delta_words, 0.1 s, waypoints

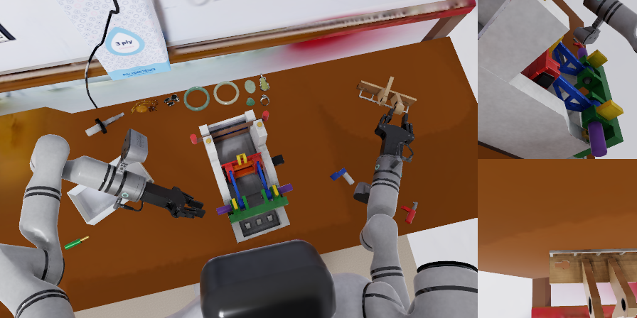R 391 863 330, 34 27 90, -93 -1 36, 32. L -95 844 104, 83 50 -24, 23 -71 -67, 24. Camera 975, 0 97 25, 100 0 0

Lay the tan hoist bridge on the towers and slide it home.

R right 6 down 4 away 24 tipaway 1 tipright 1 close 4 L up 1 cw 1
